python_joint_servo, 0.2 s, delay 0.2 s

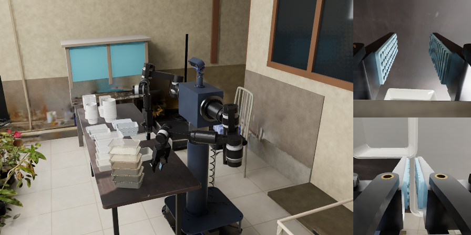R joints 10 63 -94 99 94 63, 372 -144 125, 0 0 -100, 8 -100 0, 6. L joints 5 27 -107 77 -68 41, 418 182 56, 5 -40 -91, 99 13 -1, 36. Torso joints 135. Base. Camera 950 1790 1009, -36 -87 -34, -92 38 0
right.servo_j([0.168, 1.099, -1.647, 1.728, 1.634, 1.105])
right.gripper.move(0.006)
left.servo_j([0.079, 0.477, -1.875, 1.349, -1.194, 0.715])
left.gripper.move(0.036)
torso.move(0.135)
base.move(0.000, 0.000, 0.000)

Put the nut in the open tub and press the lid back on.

right.servo_j([0.171, 1.090, -1.653, 1.731, 1.634, 1.105])
right.gripper.move(0.000)
left.servo_j([-0.007, 0.605, -1.641, 1.441, -1.448, 0.743])
left.gripper.move(0.040)
